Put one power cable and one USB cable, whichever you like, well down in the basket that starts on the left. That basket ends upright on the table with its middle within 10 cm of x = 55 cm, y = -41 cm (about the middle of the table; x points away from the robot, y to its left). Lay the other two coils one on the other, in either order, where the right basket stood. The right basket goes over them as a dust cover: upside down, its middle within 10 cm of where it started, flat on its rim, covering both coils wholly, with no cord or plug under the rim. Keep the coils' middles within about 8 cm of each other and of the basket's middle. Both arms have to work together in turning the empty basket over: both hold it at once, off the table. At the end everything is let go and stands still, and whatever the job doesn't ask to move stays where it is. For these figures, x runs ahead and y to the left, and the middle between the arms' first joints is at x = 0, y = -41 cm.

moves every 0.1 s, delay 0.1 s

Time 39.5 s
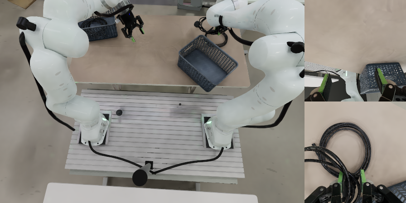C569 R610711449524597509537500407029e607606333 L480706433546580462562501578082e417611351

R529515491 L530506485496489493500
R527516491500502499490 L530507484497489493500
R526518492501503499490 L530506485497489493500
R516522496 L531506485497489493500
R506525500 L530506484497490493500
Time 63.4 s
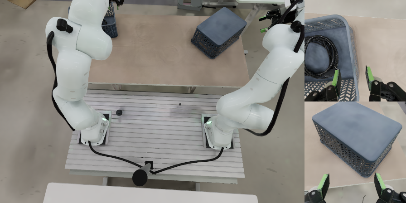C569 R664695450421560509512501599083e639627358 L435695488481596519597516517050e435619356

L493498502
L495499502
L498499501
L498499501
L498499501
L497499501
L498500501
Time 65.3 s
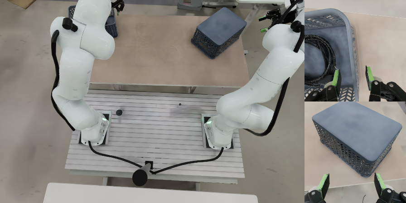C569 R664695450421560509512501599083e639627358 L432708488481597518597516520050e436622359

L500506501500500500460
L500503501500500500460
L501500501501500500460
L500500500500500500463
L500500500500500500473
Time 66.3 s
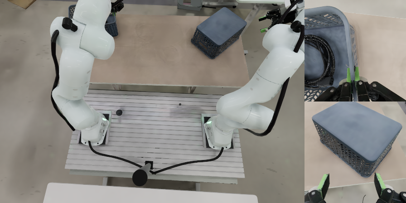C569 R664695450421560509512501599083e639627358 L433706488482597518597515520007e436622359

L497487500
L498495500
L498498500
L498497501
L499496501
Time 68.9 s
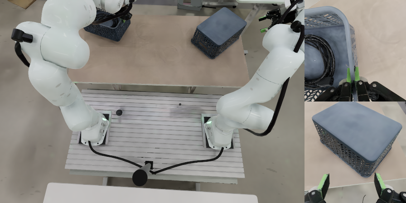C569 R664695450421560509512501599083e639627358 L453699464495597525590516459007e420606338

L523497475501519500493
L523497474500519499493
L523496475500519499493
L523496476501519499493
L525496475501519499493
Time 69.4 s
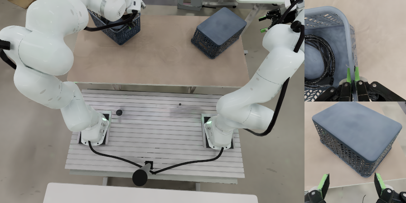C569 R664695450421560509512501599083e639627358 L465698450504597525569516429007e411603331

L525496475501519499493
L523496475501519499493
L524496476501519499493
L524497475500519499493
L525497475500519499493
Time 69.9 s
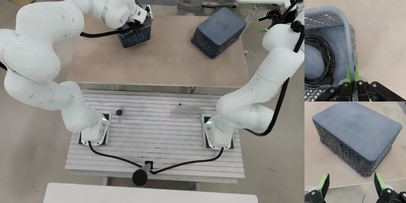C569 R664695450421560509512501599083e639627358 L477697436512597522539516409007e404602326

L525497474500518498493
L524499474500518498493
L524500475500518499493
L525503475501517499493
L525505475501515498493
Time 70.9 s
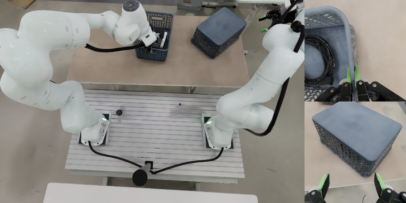C569 R664695450421560509512501599083e639627358 L498705410522597511485515402007e402602324

L504512502
L503505501500500499540
L502503501500499499540
L502500500500499499540
L501501499499500499540
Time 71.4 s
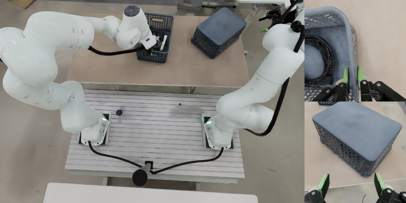C569 R664695450421560509512501599083e639627358 L499710410523597512485516402023e405602325

L501490499499500499540
L501478499499500500540
L497463496500500500537
L494457494500499501528
L488464487500499500519
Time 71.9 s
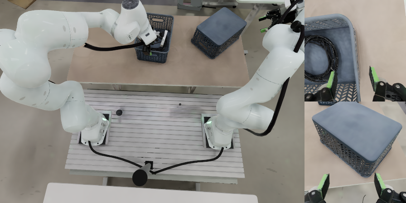C569 R664695450421560509512501599083e639627358 L498699409524596512485516402068e400602323

L484472483500500501510
L486483484
L489486488
L495494494
L499499497
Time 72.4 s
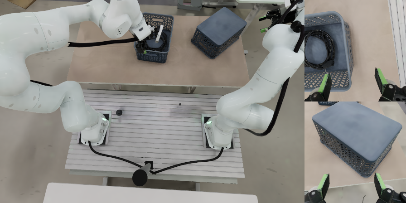C569 R664695450421560509512501599083e639627358 L492686403523597512485516402083e388603317

hold
hold
hold
hold
hold
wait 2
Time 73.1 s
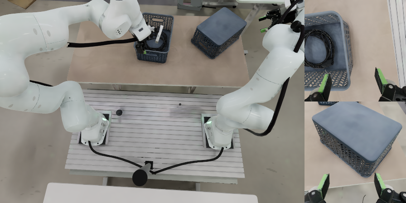C569 R664695450421560509512501599083e639627358 L492686403523597512485516402083e387603317

hold
hold
hold
hold
hold
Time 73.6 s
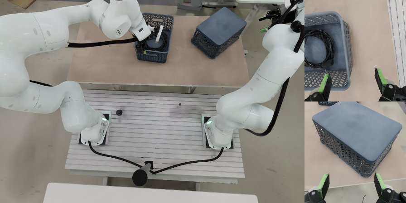C569 R664695450421560509512501599083e639627358 L492686403523597512485516402083e387603317

hold
hold
hold
hold
hold
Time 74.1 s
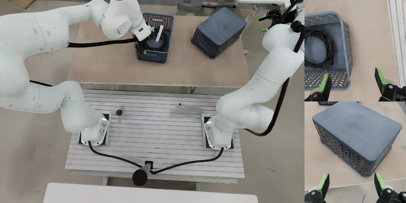C569 R664695450421560509512501599083e639627358 L492686403523597512485516402083e387603317

done
